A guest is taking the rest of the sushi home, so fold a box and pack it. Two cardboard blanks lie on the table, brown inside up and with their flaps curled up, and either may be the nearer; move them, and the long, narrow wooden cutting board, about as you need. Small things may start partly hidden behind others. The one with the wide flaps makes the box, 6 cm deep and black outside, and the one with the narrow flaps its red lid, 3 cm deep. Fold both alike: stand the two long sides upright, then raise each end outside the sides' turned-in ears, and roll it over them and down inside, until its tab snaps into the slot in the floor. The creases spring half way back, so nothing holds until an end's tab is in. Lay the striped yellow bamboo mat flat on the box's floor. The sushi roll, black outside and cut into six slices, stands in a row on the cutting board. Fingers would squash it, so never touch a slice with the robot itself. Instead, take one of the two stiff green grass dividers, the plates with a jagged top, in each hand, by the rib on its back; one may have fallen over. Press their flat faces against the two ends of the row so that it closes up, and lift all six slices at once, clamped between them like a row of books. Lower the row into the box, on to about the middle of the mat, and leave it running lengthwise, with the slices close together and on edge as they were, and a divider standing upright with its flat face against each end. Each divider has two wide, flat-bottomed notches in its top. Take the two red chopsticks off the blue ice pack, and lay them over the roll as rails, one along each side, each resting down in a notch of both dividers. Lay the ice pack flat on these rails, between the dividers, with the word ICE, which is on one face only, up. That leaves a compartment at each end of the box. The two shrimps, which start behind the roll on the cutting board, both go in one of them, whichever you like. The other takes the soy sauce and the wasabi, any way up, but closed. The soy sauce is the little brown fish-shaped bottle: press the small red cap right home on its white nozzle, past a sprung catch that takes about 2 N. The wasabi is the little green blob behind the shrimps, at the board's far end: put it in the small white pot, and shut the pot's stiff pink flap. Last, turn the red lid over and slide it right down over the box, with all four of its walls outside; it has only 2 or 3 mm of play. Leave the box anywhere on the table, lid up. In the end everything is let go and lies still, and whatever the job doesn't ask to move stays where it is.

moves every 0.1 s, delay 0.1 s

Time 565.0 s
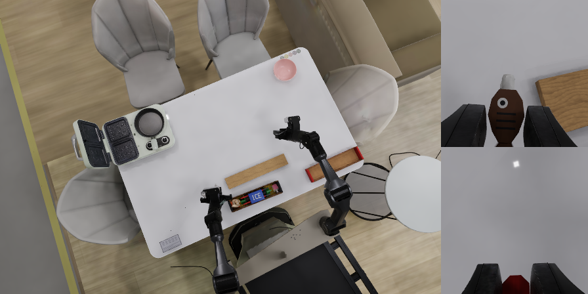C581 R568839323454583532589540524015 L491844251506579560599486508020

R473496464489494511500 L515489508509508498500
R469496458487493512500 L519490506509511498500
R474496466489494510500 L515491505507507498500
R473496465488494510500 L516492504507508498500
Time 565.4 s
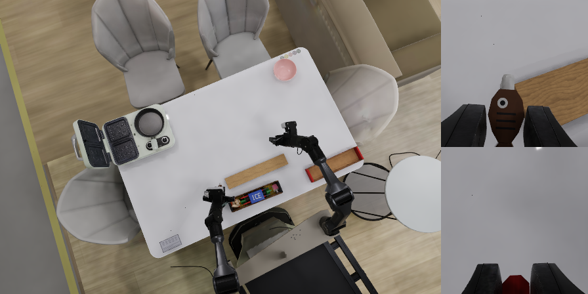C581 R563838315447581525585548523015 L495843252513576564599485497020

R472496462487494511500 L519492504506509497500
R469495456485493513500 L523492504507512496500
R473496464487494511500 L519493503505508496500
R473495463487493511500 L519493503505509496500
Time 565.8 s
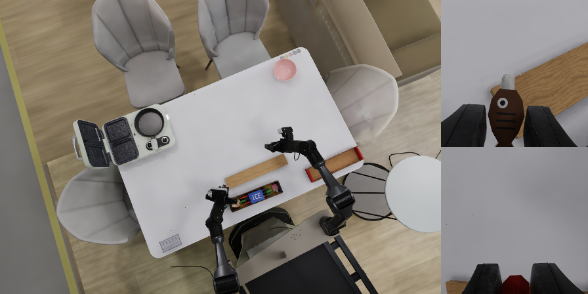C581 R556836304439578515579558521015 L501842252523572565597485483020

R472495460486493512500 L521493502505510495500
R469494453485492513500 L525493502506512495500
R473495461487493511500 L521494502505509495500
R473494461486493512500 L522494502505509495500
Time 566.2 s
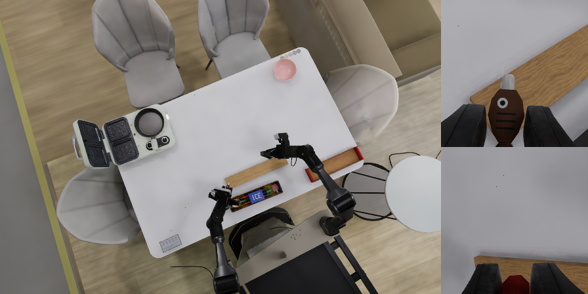C581 R549835294432573506573566519015 L505841252531569565595486471020

R472493459485493513500 L523494502505510494500
R469493453483492514500 L527494501505512493500
R473493461486492512500 L523495501503510493500
R474492461486492512500 L523497501503510493500
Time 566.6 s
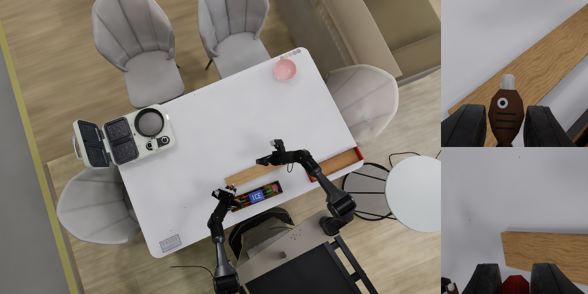C581 R543834284426567497566574515015 L510839251539566564590487459020

R475492462486493512500 L523497502503510493500
R475491462486493512500 L523495503504510493500
R476491465486493511500 L522494503504508493500
R479491470488494510500 L520492504503507493500
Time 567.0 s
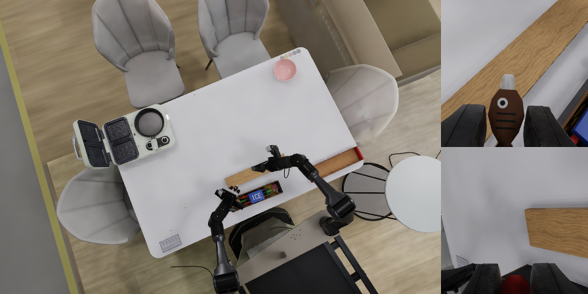C581 R537833275422561489560579511015 L515840250546565561585487449020

R482494474490495509500 L518491508502504493500
R485497477491496507500 L517490511502502493500
R486498480492496506500 L515489513502501493500
R488497484493496506500 L512490511501500493500
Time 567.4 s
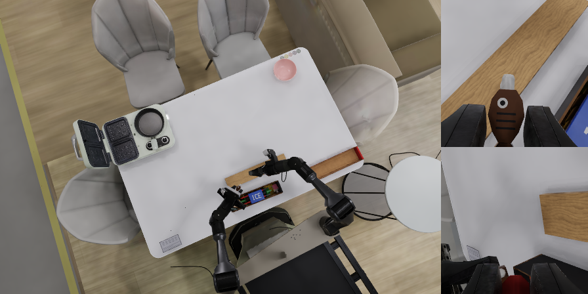C581 R534833270420558485557581510015 L518840251549564559582487445020

R489497484493496506500 L511490511501500493500
R489497484493497506500 L511490511501500494500
R488498483493497505500 L512489511501500494500
R488497482493497505500 L513489511501500494500
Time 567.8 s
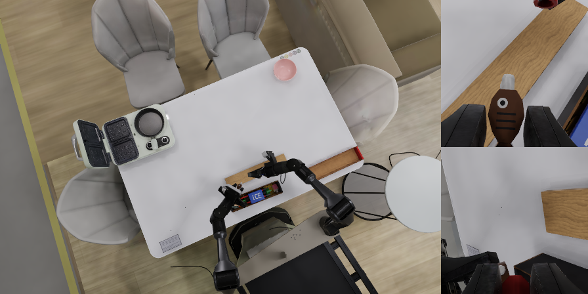C581 R533833269420558485557582510016 L519839253550563559582487444020

R489497484492496505500 L511491509501499494500
R491496487492496505500 L509492507501499494500
R492495489492496505500 L507492506501499494500
R492496489492496505500 L506492506501499494500
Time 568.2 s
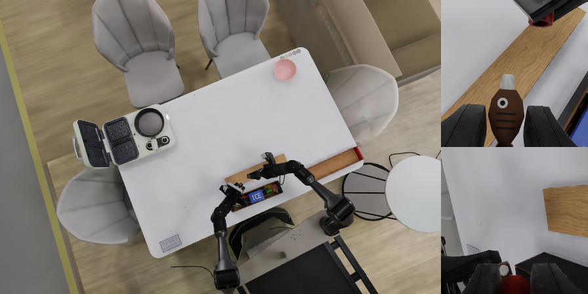C581 R532834267420558486557582510016 L521838255551563559582487444020

R492496489492497505500 L506492506501499494500
R492496489492496505500 L507492506501499494500
R492496489492496505500 L507492506501499494500
R492496489492496505500 L507492506501499494500
R492496489492496505500 L507492506502499494500
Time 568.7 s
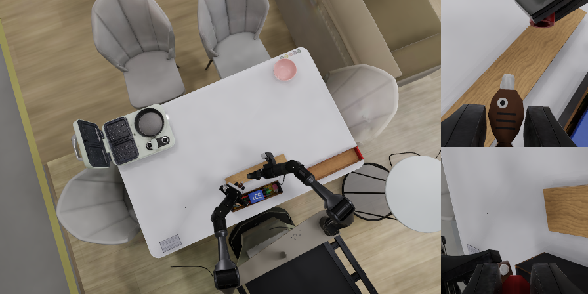C581 R532834267420558486557582510016 L521838255551563559582486444020

R492496489492496505500 L507492505502499495500
R493496489493496504500 L507493505502500495500
R495497491495497503500 L507492505501499495500
R497497494497498502500 L506492505501499494500
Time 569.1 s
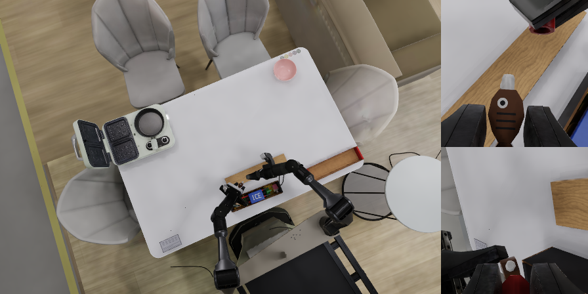C581 R531833265418555482554584507016 L521838255551563559582486444020

R497498496498499502500 L506492506501499494500
R498498496 L507492506502499494500
R498498496 L506492506502499494500
R498499496 L506492506502499495500
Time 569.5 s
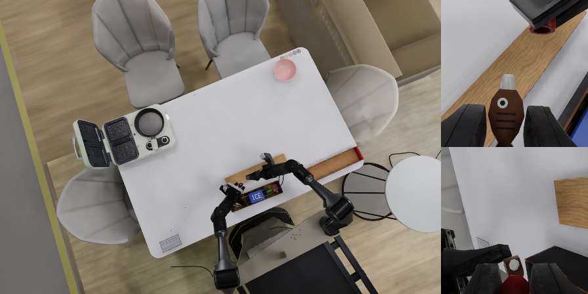C581 R530833265418554482554584507016 L521838255551563559582486444020

R498499496 L506492506502499494500
R499499496 L506492506502499494500
R499499496 L506492506502499494500
R499499497 L506492506502499494500
R499500497 L506492506502499494500
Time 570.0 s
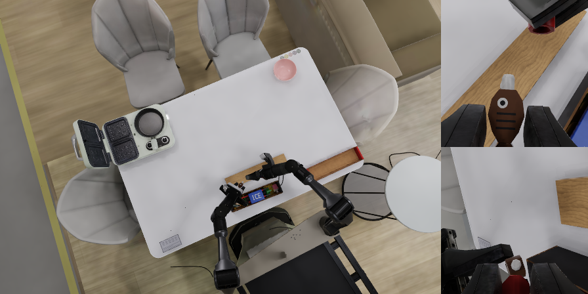C581 R530833265418553482553584507016 L521838255551563559582487444020

R499500496 L506492506501499494500
R499500496 L506492505501499494500
R499500497 L507492506501499494500
R500500497 L506492506502499494500
R500500497 L506492506502499494500
R500500497 L506492505502499494500
R500500497 L506492505501499494500
R500500497 L506492505501499494500
R500500497 L506492505501499494500
R500501498 L506492505501499494500
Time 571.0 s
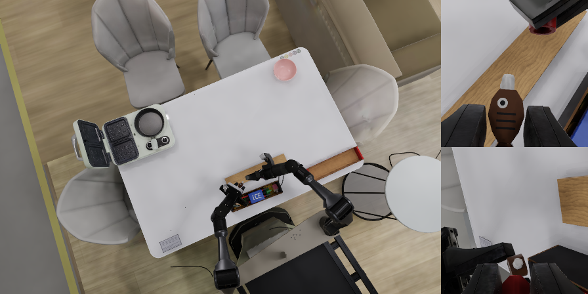C581 R530832265417553481553585506016 L521838255551563559582487444020

L506492505501499494500
L507492505501499494500
L507492505502499494500
L506492506502499494500
L506492505502499494500
L506492505501499494500
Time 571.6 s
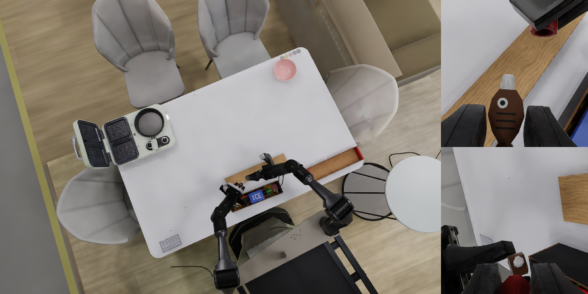C581 R530832264417553480553585506016 L521838255551563559582487444020

L506492505501499494500
L507492505501499494500
L506492505501499494500
L506492505501499494500
L507492505502499494500
L506492505502499494500
L506492505502499494500
L506492505501499494500
L506492505501499494500
L507492505501499494500
L507492505501499494500
L506492505501499494500
L506492505501499494500
L507492505502499494500
L507492505502499494500
L506492505501499494500
L506492505501499494500
L506492505501499494500
L506492505501499494500
L507492505502499494500
L507492505502499494500
L507492506502499494500
L507491506501499494500
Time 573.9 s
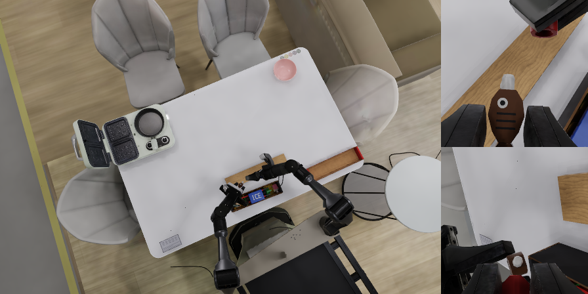C581 R530833264417553480553585506016 L521838255551563559582487444020

L507491506501499494500
L508490507501499494500
L508490507502499494500
L509491506502499494500
